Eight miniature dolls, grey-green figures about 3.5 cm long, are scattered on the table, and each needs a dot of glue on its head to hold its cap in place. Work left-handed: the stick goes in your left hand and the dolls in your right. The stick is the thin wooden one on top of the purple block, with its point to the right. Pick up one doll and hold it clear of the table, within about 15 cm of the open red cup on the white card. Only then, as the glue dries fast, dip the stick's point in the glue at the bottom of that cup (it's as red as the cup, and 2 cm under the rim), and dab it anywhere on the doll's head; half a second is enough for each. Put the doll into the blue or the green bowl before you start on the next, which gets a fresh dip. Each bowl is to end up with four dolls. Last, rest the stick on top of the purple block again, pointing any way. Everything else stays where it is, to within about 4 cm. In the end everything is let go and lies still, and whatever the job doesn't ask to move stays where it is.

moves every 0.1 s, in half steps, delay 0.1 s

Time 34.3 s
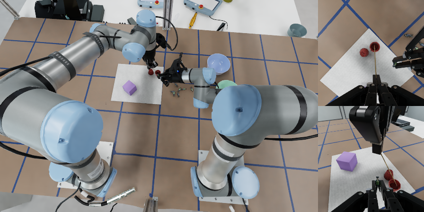C570 R502694365425557534542500591013 L489683372499600499565500424002

L500512497
L500512497
L500512497
L500512497
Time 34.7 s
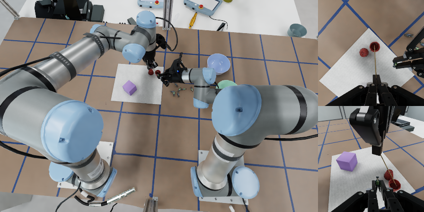C570 R502694365425557534542500591013 L489684371499600499565500424002

L501512499
L501512499
L501512499
L501512496
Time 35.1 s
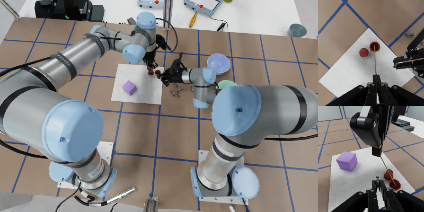C570 R502694365425557534542500591013 L489685371499600499565500424002

L501512496
L500512497
L500512497
L501512499
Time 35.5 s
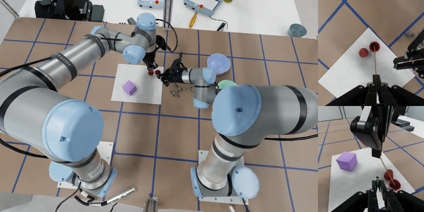C570 R502694365425557534542500591013 L489686371499600499565500424002

L501512499
L501510499
L500510497
L500510497
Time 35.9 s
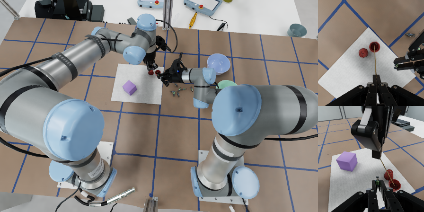C570 R502694365425557534542500591013 L489687371499600499565500424002

L500510497
L501512499
L500512500
L500510500
